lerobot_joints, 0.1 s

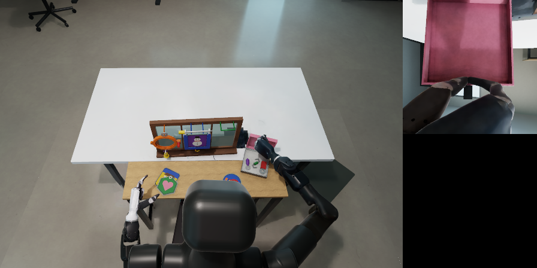R joints -48 -53 47 7 -99 -9 -6, 593 -269 159, 90 -22 -38, 23 97 -2, 0, tips 1 97 165, 2 123 176, -12 97 120, -32 101 120, -51 103 118. L joints 16 18 15 -24 1 -13 -4, 320 265 152, 58 -81 -5, 72 48 50, 90, tips -15 89 159, -17 189 156, 5 116 106, 20 117 104, 41 119 104. Camera -81 41 1200, 56 1 -83, 3 -100 1
{"right_j1.pos": -47.7, "right_j2.pos": -52.8, "right_j3.pos": 47.1, "right_j4.pos": 7.2, "right_j5.pos": -99.3, "right_j6.pos": -9.0, "right_j7.pos": -5.7, "right_grip.pos": 0, "right_thumb_x.pos": 0.9, "right_thumb_y.pos": 97.2, "right_thumb_z.pos": 164.7, "right_index_x.pos": 1.7, "right_index_y.pos": 122.5, "right_index_z.pos": 175.6, "right_middle_x.pos": -12.0, "right_middle_y.pos": 96.7, "right_middle_z.pos": 120.1, "right_ring_x.pos": -32.1, "right_ring_y.pos": 100.8, "right_ring_z.pos": 119.7, "right_little_x.pos": -50.6, "right_little_y.pos": 103.1, "right_little_z.pos": 118.4, "left_j1.pos": 16.1, "left_j2.pos": 18.0, "left_j3.pos": 15.2, "left_j4.pos": -23.8, "left_j5.pos": 1.2, "left_j6.pos": -13.4, "left_j7.pos": -4.1, "left_grip.pos": 100, "left_thumb_x.pos": -14.8, "left_thumb_y.pos": 89.1, "left_thumb_z.pos": 159.2, "left_index_x.pos": -16.6, "left_index_y.pos": 188.8, "left_index_z.pos": 155.7, "left_middle_x.pos": 4.7, "left_middle_y.pos": 115.9, "left_middle_z.pos": 106.3, "left_ring_x.pos": 20.2, "left_ring_y.pos": 116.6, "left_ring_z.pos": 103.6, "left_little_x.pos": 41.1, "left_little_y.pos": 119.2, "left_little_z.pos": 104.4}

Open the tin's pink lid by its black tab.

{"right_j1.pos": -50.5, "right_j2.pos": -51.7, "right_j3.pos": 47.3, "right_j4.pos": 12.7, "right_j5.pos": -99.9, "right_j6.pos": -8.2, "right_j7.pos": -8.8, "right_grip.pos": 0, "right_thumb_x.pos": 1.0, "right_thumb_y.pos": 97.2, "right_thumb_z.pos": 164.7, "right_index_x.pos": 1.7, "right_index_y.pos": 122.5, "right_index_z.pos": 175.7, "right_middle_x.pos": -12.0, "right_middle_y.pos": 96.7, "right_middle_z.pos": 120.1, "right_ring_x.pos": -32.1, "right_ring_y.pos": 100.8, "right_ring_z.pos": 119.7, "right_little_x.pos": -50.6, "right_little_y.pos": 103.1, "right_little_z.pos": 118.4, "left_j1.pos": 16.1, "left_j2.pos": 18.0, "left_j3.pos": 15.2, "left_j4.pos": -23.8, "left_j5.pos": 1.2, "left_j6.pos": -13.4, "left_j7.pos": -4.1, "left_grip.pos": 100, "left_thumb_x.pos": -14.8, "left_thumb_y.pos": 89.1, "left_thumb_z.pos": 159.2, "left_index_x.pos": -16.6, "left_index_y.pos": 188.8, "left_index_z.pos": 155.7, "left_middle_x.pos": 4.7, "left_middle_y.pos": 115.9, "left_middle_z.pos": 106.2, "left_ring_x.pos": 20.2, "left_ring_y.pos": 116.6, "left_ring_z.pos": 103.6, "left_little_x.pos": 41.1, "left_little_y.pos": 119.2, "left_little_z.pos": 104.4}
